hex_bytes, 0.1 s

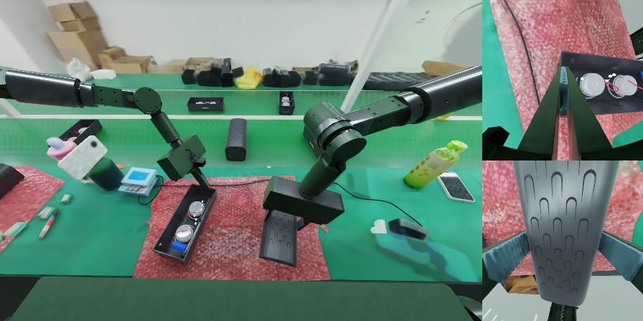R 114 443 202, -15 99 4, 96 16 -22, 86. L -126 445 331, 42 86 -30, -26 -20 -94, 0. Base. Head 0 46. Camera 527, 0 71 70, 100 1 0

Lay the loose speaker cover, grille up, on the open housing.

76970B79A8067FA81720B800800800800800800FFF800800800800800
